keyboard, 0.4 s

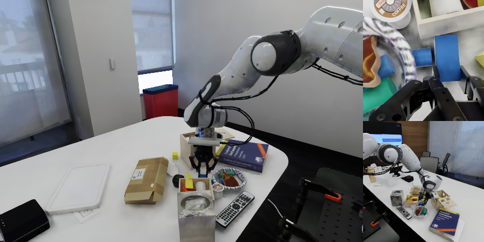R 81 591 802, -8 91 -41, -97 2 23, 30. Camera 616, -1 37 93, 100 3 0

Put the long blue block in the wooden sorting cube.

> a6 r80 w9 x30
